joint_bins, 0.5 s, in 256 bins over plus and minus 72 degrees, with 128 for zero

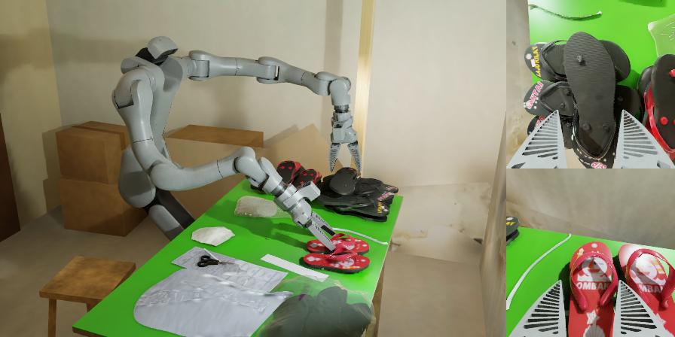R joints -53 -11 -15 -98 25 -64 -13, 687 -128 41, 71 14 -69, 19 -98 0, 92. L joints -15 39 90 -66 0 25 -77, 656 272 151, 13 0 -99, -99 3 -13, 103. Camera 965 -1667 859, -32 88 -34, 94 34 0

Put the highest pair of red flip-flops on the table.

119 117 129 100 133 125 137 199 128 128 128 128 128 128 128 221
